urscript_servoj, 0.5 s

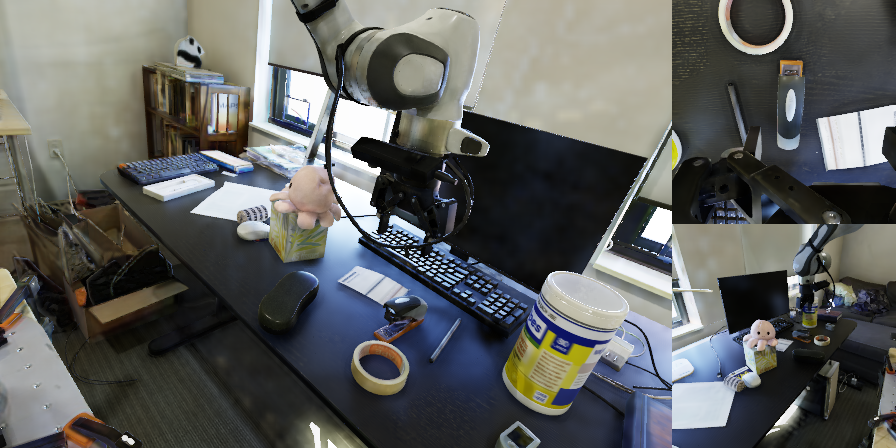R joints -6 21 -15 -114 7 136 -18, 575 -219 193, 2 -2 -100, 11 99 -2, 88. Camera 56 -452 466, 73 54 -42, 64 -75 16
servoj([-0.1115, 0.3677, -0.2591, -1.9900, 0.1221, 2.3766, -0.3092])
rq_move(0)

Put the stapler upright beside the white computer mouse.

servoj([-0.1626, 0.6460, -0.2251, -1.7287, 0.1930, 2.3466, -0.3219])
